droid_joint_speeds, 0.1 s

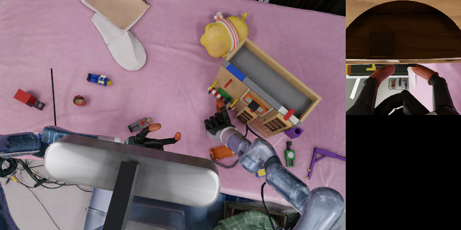R joints 54 -86 29 -76 65 24 36, 494 -138 68, 87 50 -1, -1 0 -100, 28, tips 28 103 115, 23 126 139, 4 69 73, -14 77 67, -32 79 67. L joints -51 -84 -8 -80 -43 -53 -38, 337 0 260, 54 -58 62, -9 -77 -64, 60, tips -17 84 130, -3 136 152, 7 71 81, 25 77 72, 45 80 77. Camera 228 -36 1111, 18 4 -98, 20 -98 0

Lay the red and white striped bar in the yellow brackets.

[0.01, 0.03, 0.01, -0.02, 0.05, 0.01, -0.01, 0.72, 0.000, 0.000, 0.000, 0.000, 0.000, 0.000, 0.000, 0.000, 0.000, 0.000, 0.000, 0.000, 0.000, 0.000, 0.000, 0.00, 0.00, 0.00, 0.00, 0.00, 0.00, 0.00, 0.33, 0.000, 0.000, 0.000, 0.000, 0.000, 0.000, 0.000, 0.000, 0.000, 0.000, 0.000, 0.000, 0.000, 0.000, 0.000]
